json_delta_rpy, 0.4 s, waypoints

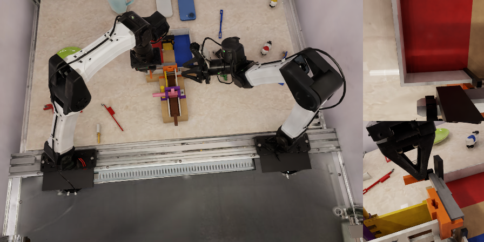R 282 -57 112, 14 95 -27, 94 -21 -26, 42. L 300 77 98, -2 -2 -100, 4 -100 2, 18. Camera -143 -11 912, 28 -2 -96, -8 -100 0

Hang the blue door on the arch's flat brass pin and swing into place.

{"right": {"position": {"x": 62.6, "y": -26.9, "z": -19.6}, "rotation": {"roll": -12.6, "pitch": 1.6, "yaw": -10.5}}, "left": {"position": {"x": -3.9, "y": 0.2, "z": 34.1}, "rotation": {"roll": 0.2, "pitch": 1.0, "yaw": -0.4}}}
